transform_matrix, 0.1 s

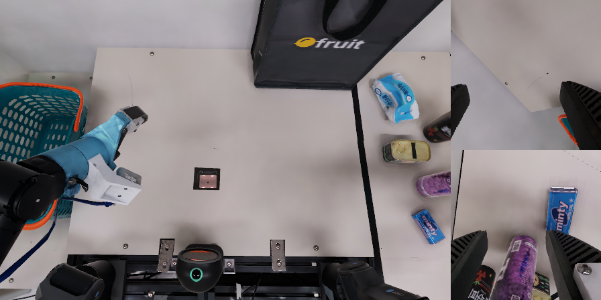R 131 -584 256, 22 -8 -97, -42 89 -17, 59. L 291 188 352, 54 -19 -82, -56 65 -51, 92. Camera 126 -8 860, 26 -1 -96, 1 -100 1
right matrix: -0.878 -0.424 0.220 0.131 -0.450 0.889 -0.081 -0.584 -0.162 -0.170 -0.972 0.256; gripper: 0.059
left matrix: -0.634 -0.556 0.537 0.291 -0.732 0.654 -0.187 0.188 -0.247 -0.512 -0.823 0.352; gripper: 0.092

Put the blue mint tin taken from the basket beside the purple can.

right matrix: -0.883 -0.420 0.211 0.128 -0.446 0.890 -0.092 -0.585 -0.149 -0.175 -0.973 0.261; gripper: 0.060
left matrix: -0.634 -0.557 0.537 0.291 -0.733 0.655 -0.187 0.188 -0.247 -0.512 -0.823 0.352
